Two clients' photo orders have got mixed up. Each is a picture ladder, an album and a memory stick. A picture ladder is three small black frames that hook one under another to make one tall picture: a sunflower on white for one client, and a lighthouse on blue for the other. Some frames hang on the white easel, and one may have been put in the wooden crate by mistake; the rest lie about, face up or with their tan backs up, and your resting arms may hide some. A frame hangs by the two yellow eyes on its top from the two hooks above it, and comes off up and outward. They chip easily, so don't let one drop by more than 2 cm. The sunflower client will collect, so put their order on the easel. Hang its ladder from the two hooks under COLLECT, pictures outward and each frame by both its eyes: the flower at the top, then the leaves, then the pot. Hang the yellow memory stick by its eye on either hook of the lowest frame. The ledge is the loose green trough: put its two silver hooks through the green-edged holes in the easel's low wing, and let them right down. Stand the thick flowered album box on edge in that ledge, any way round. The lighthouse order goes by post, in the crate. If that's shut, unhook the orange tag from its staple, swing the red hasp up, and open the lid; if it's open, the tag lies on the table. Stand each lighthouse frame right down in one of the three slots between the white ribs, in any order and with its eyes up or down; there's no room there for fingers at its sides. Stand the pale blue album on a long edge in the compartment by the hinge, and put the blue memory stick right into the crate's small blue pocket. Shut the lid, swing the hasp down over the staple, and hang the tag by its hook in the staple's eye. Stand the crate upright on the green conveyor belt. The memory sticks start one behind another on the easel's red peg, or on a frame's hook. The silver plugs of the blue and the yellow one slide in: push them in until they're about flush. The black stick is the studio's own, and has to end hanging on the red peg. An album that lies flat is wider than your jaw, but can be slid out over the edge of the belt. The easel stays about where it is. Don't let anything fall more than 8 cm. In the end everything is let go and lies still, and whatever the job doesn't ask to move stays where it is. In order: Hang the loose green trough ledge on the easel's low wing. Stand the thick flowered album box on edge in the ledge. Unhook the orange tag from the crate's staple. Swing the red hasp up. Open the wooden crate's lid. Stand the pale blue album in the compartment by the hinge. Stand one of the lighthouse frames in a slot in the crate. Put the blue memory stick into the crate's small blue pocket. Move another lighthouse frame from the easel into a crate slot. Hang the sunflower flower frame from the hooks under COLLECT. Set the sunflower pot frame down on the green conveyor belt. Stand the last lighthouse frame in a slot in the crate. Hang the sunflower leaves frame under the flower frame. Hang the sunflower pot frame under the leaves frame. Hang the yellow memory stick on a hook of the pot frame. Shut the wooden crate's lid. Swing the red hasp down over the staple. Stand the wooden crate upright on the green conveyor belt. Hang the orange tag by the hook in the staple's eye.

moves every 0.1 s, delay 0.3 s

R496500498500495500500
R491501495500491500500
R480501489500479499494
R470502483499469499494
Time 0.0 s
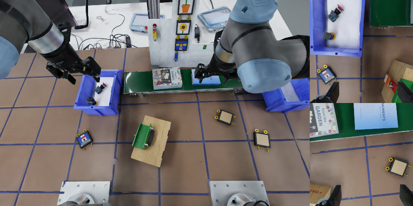C566 R554627330504600508600496493087 L437609324504600500600496503088

R459502477499458498488
R451502473499449498488
R445503469499443498487
R442503467499439498489
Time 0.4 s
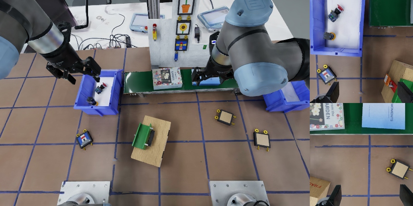C566 R550627328504600508600496507085 L437609324504600500600496503088

R440503466499437498487
R439503466499437498489
R439503466499436498487
R439504465499436498489
